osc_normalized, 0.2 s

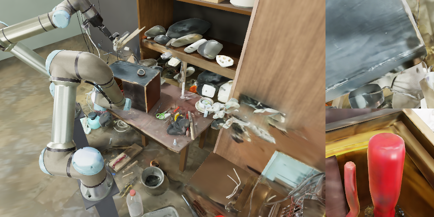R 342 336 74, 44 63 -64, -49 76 42, 18. L 377 370 437, 49 1 -87, -3 100 -1, 88. Camera 3 -892 947, 40 64 -65, 86 -52 1

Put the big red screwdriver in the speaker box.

[0.053, 0.031, -0.014, 0.000, 0.000, 0.000, 1.00, 0.000, 0.000, 0.000, 0.000, 0.000, 0.000, -1.00]
